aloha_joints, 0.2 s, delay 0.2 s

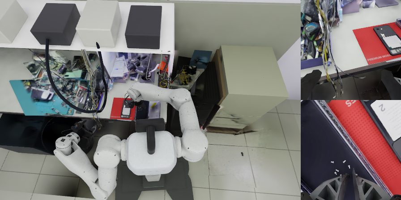R joints -12 -88 -11 -68 -2 21 74, 410 83 42, 0 0 -100, 71 70 0, 10. L joints 122 -79 -153 -120 2 29 -82, 260 410 154, 76 -30 -58, -38 -92 -2, 82. Camera -175 -7 1257, 47 0 -88, -5 -100 -2
[2.134, -1.379, -2.665, -2.098, 0.029, 0.499, -1.433, 1.00, -0.217, -1.529, -0.189, -1.188, -0.035, 0.369, 1.294, 0.12]

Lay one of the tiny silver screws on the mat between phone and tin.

[2.134, -1.379, -2.665, -2.098, 0.029, 0.499, -1.433, 1.00, -0.193, -1.543, -0.253, -1.182, 0.033, 0.372, 1.242, 0.11]
